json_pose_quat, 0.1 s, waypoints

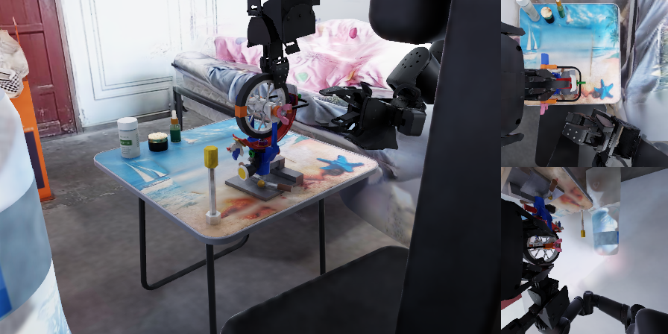R 228 -59 196, 39 91 15, -1 -15 99, 55. L 339 -26 243, -1 -12 -99, -100 3 0, 18. Camera -349 657 461, 69 -61 -40, -66 -75 0
{"right": {"position": [0.228, -0.059, 0.196], "rotation": [0.134, 0.146, 0.637, 0.745], "gripper": 0.055}, "left": {"position": [0.339, -0.026, 0.243], "rotation": [0.045, 0.694, -0.718, 0.042], "gripper": 0.018}}

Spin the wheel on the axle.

{"right": {"position": [0.228, -0.059, 0.197], "rotation": [0.134, 0.147, 0.642, 0.740], "gripper": 0.056}, "left": {"position": [0.339, -0.026, 0.242], "rotation": [0.041, 0.694, -0.718, 0.041], "gripper": 0.044}}
